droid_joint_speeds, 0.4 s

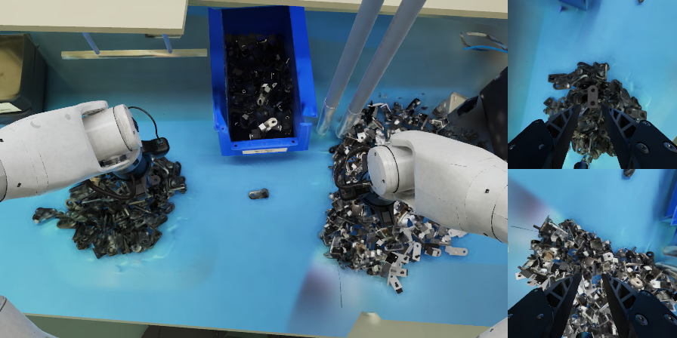R joints -133 59 103 -112 50 13 36, 357 -241 111, -1 -1 -100, 96 27 -1, 35. L joints 137 54 -107 -107 -83 37 -24, 377 251 107, 0 0 -100, -90 -43 -1, 34. Camera 149 -11 974, 29 2 -96, 7 -100 0

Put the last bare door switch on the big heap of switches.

[0.20, -0.01, -0.01, -0.04, 0.03, -0.02, 0.14, 0.56, 0.00, 0.00, 0.00, 0.00, 0.00, 0.00, 0.00, 0.57]
